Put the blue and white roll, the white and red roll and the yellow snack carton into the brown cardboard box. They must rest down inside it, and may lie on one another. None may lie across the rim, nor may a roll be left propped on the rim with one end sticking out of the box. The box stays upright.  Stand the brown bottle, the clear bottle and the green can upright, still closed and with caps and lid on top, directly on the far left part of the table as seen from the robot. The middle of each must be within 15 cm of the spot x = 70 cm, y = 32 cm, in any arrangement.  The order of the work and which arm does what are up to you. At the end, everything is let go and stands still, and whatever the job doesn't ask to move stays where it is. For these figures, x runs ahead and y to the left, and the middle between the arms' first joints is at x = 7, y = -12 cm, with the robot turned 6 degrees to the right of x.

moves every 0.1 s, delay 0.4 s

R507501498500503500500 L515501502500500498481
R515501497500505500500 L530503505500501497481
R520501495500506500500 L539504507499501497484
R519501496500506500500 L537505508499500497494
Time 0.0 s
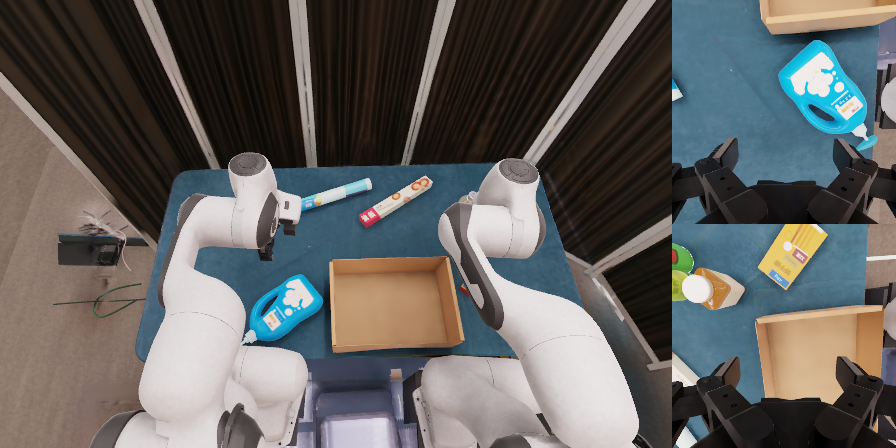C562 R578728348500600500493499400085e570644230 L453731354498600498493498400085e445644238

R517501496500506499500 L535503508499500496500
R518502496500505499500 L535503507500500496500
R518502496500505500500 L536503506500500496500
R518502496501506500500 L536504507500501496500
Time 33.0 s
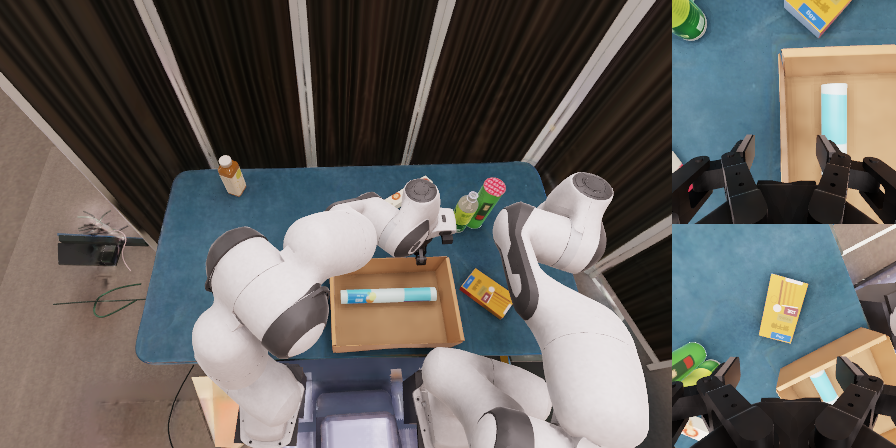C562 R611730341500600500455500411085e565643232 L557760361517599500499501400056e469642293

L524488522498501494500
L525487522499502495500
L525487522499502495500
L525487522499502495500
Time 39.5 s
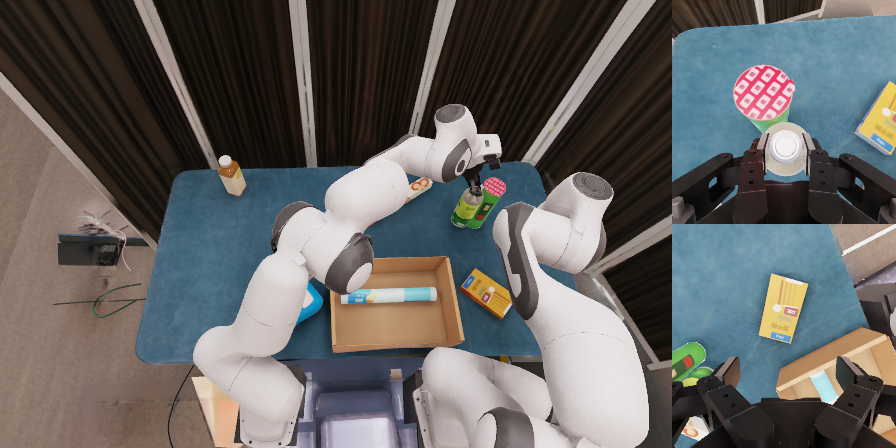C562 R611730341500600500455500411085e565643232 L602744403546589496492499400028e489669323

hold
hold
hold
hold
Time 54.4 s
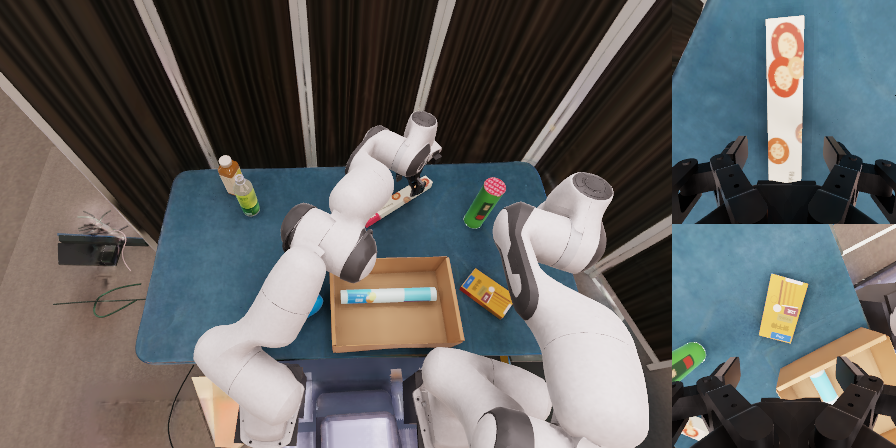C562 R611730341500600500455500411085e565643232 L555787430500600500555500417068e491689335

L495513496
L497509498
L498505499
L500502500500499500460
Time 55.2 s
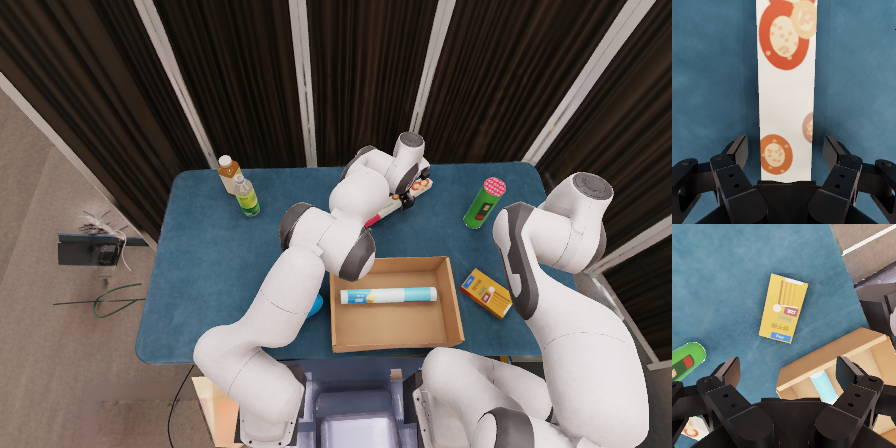C562 R611730341500600500455500411085e565643232 L550799427500600500555500417065e490688335

L500501500500500500463
L500501500500500500467
L500501500500500500467
L500501500500500500467
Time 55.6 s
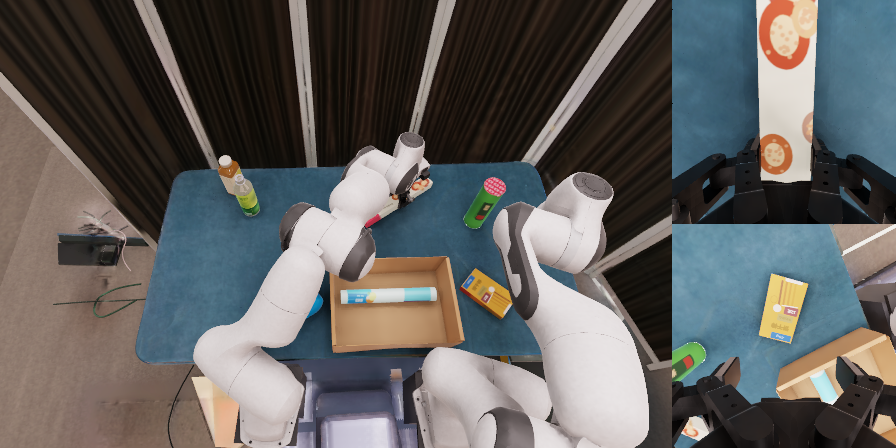C562 R611730341500600500455500411085e565643232 L550799427500600500555500417035e491688335

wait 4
L500476500
L500451500
L500455499
L498479498
L499508499
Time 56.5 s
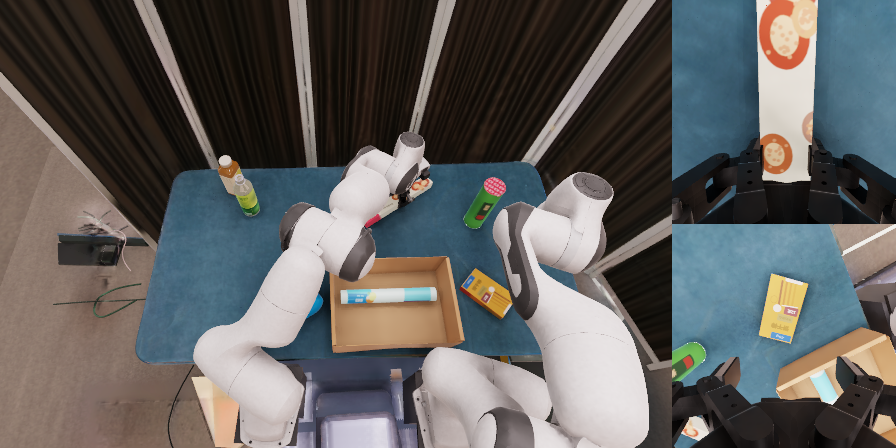C562 R611730341500600500455500411085e565643232 L550799427500600500555500417033e490687334

L501507501
L501492501
L500490500
L499499499
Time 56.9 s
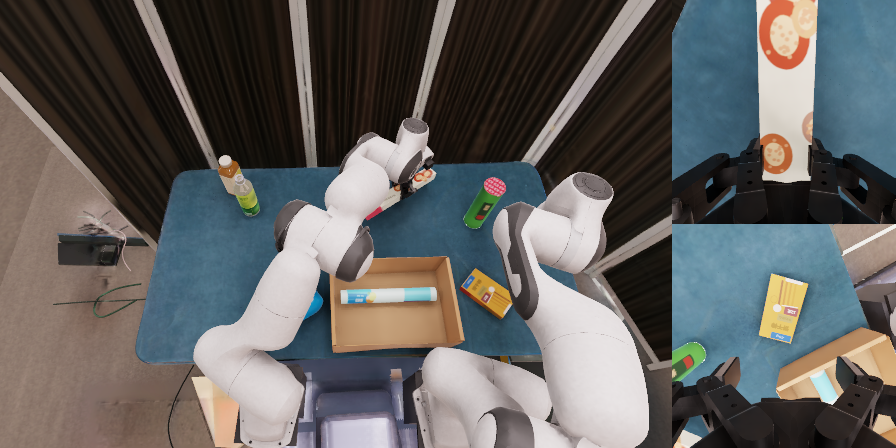C562 R611730341500600500455500411085e565643232 L550787427500600500556500417033e489681332

L500504500
hold
L500497500
L500498499
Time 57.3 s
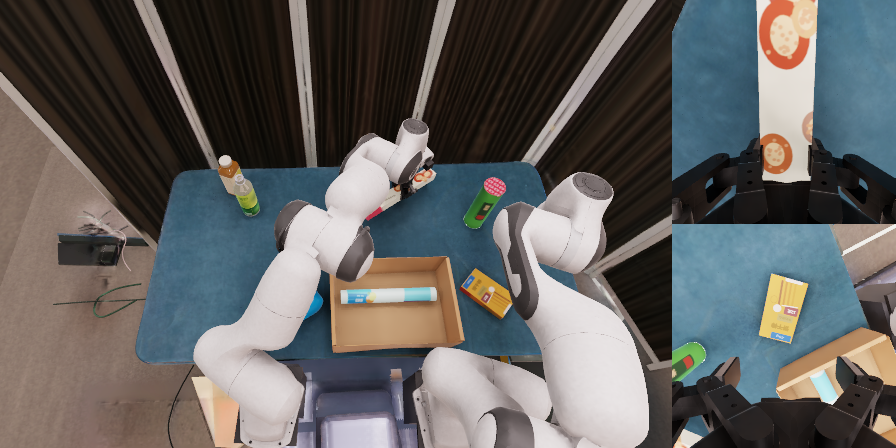C562 R611730341500600500455500411085e565643232 L550786427500600500555500417033e489682332

hold
hold
hold
hold
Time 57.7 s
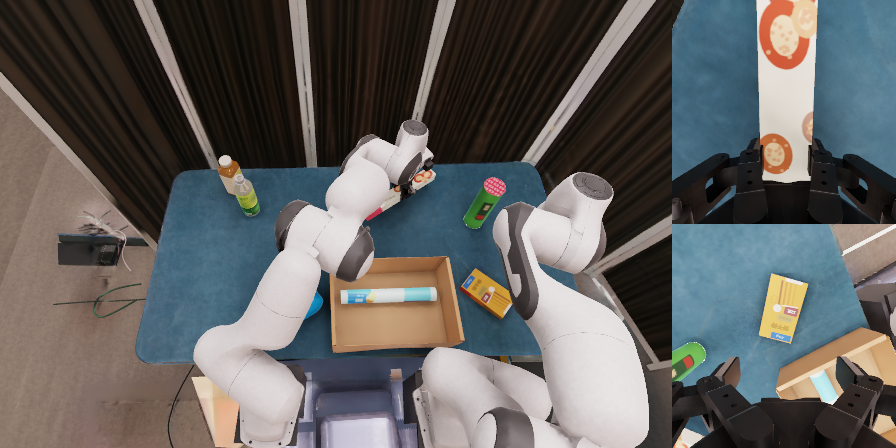C562 R611730341500600500455500411085e565643232 L550787427500600500555500417033e489682332

L498494487500502500490
L496488473500504500490
L494483464500505500490
L493483465500505500490
L493487468500505500490
L494488468500505500490
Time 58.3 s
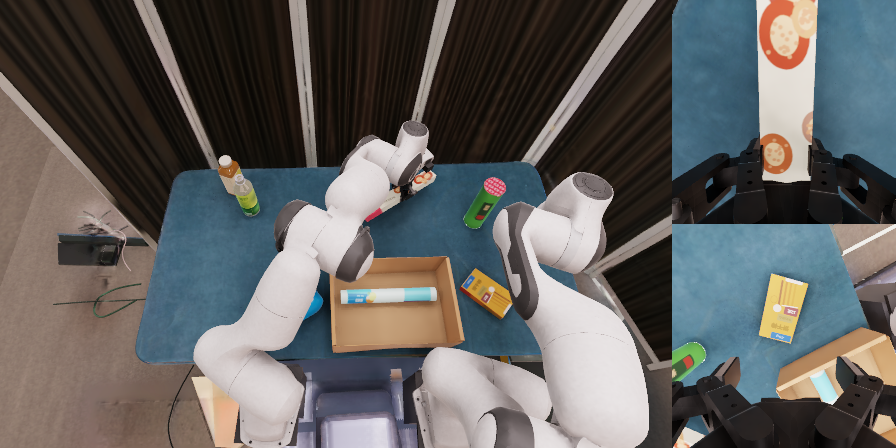C562 R611730341500600500455500411085e565643232 L550785422500600500553500415033e488677330

L494486468500505499490
L494485468500505499490
L493486468501504500490
L494487467501504500490
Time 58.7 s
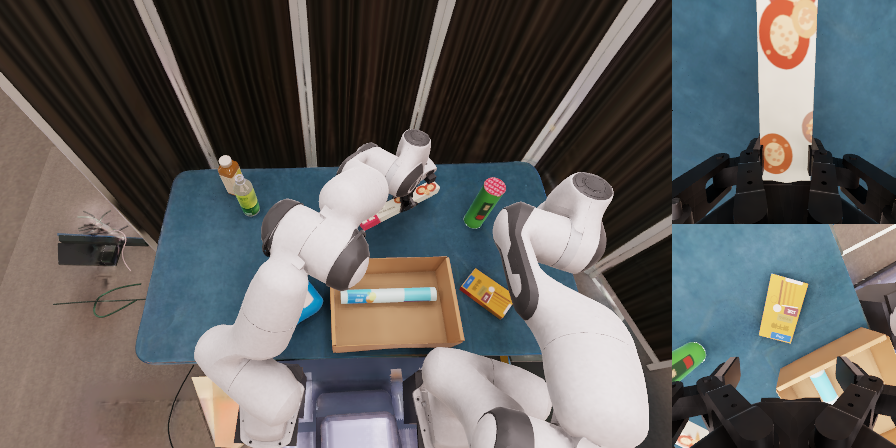C562 R611730341500600500455500411085e565643232 L548778408499600500547500412033e484664321

L495486467500505500490
L493486468500505500490
L493488468500505500490
L494490466500505500490
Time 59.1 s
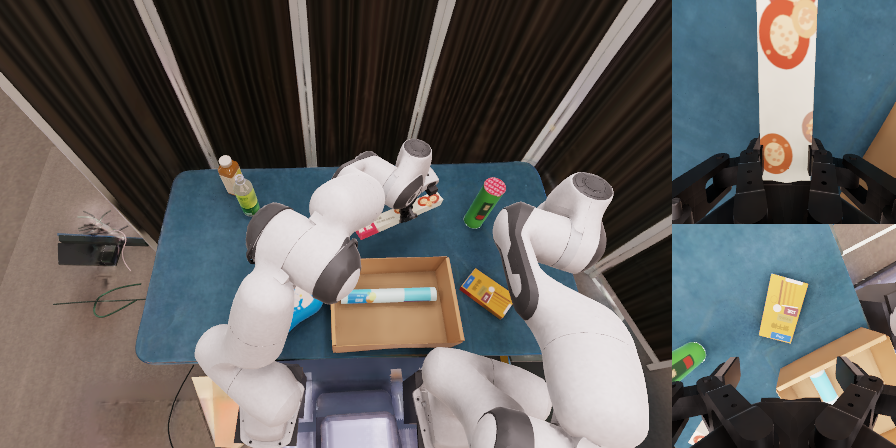C562 R611730341500600500455500411085e565643232 L546772395500600500540500409033e480655312

L495492466500505499490
L494493467500505499490
L493494466500505500490
L494495465500505500490
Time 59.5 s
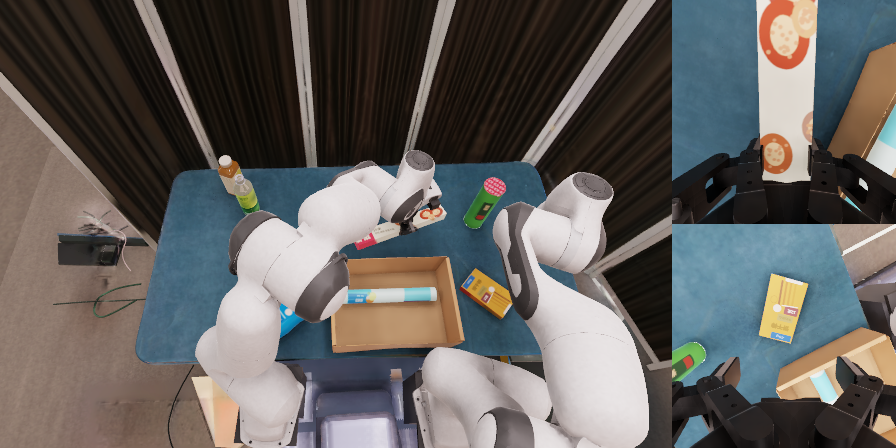C562 R611730341500600500455500411085e565643232 L544767380499600500533500406033e474647303

L495497466500505499490
L494498466500505499490
L494500465500505500490
L495499464500504500490
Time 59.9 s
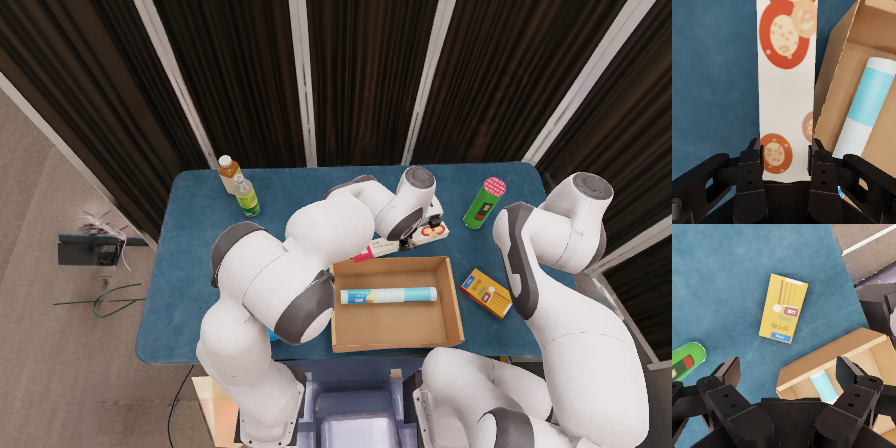C562 R611730341500600500455500411085e565643232 L543765368499600500527500404033e470643296

L495499465500504499490
L494500466500504499490
L494501466500504499490
L495502464500504500490
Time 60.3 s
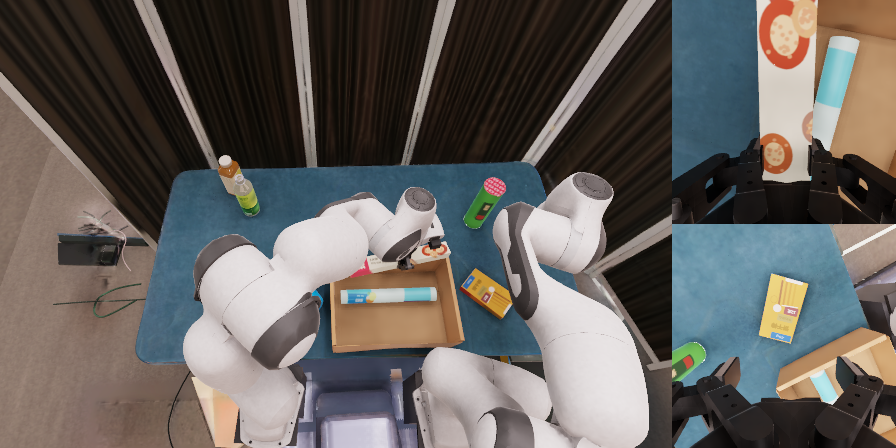C562 R611730341500600500455500411085e565643232 L541764353499600500519500402033e465639287

L495502465500505499490
L495504466500506499490
L495506467500506499490
L496516472499505500490
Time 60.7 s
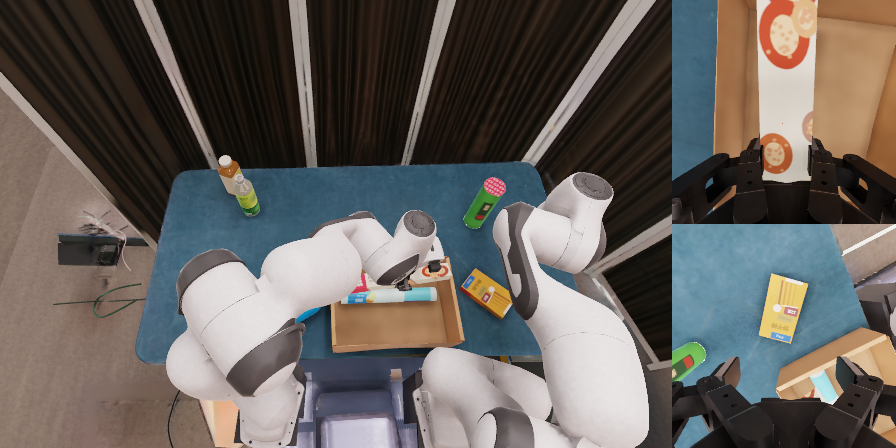C562 R611730341500600500455500411085e565643232 L539764339499600500513500401033e460637280

L498525478499503499490
L499533490
L501537496
L502535500
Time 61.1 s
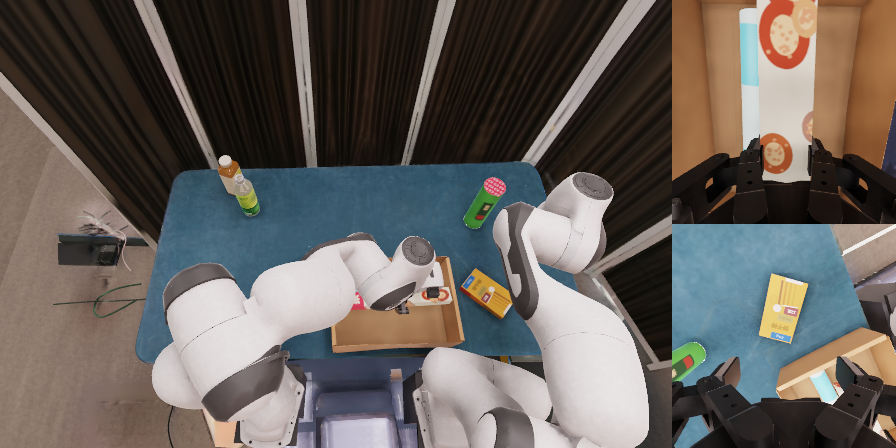C562 R611730341500600500455500411085e565643232 L537768323499600500503500400033e457637275

L502520501
L501516501
L501516501
L501522501
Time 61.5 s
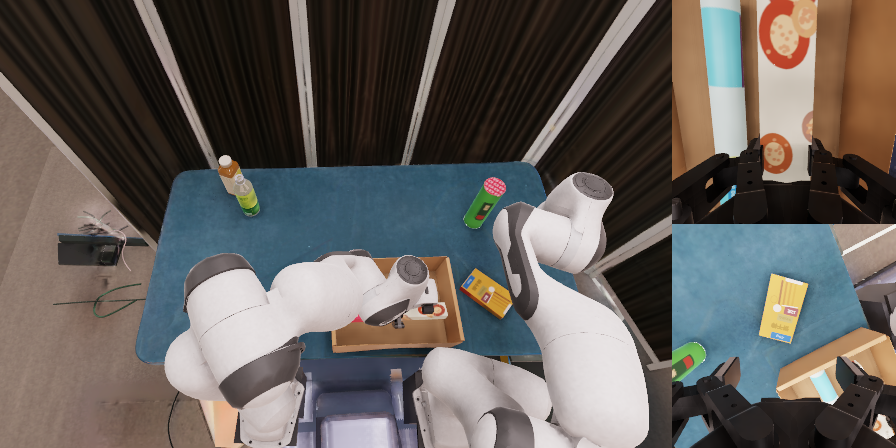C562 R611730341500600500455500411085e565643232 L536780320500600500502500400033e462638278

L501520501
L502512502
L501506502
L501507501
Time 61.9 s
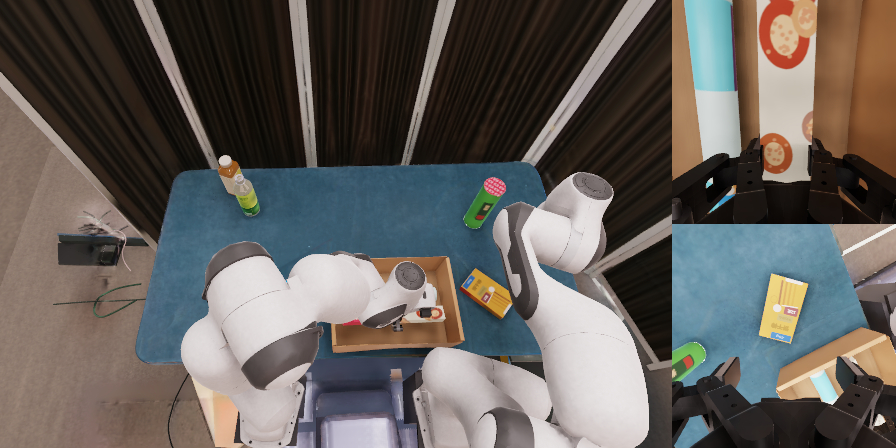C562 R611730341500600500455500411085e565643232 L536790319500600499502499400033e469640285

L501508501
L501509501
L502508501
L501506502
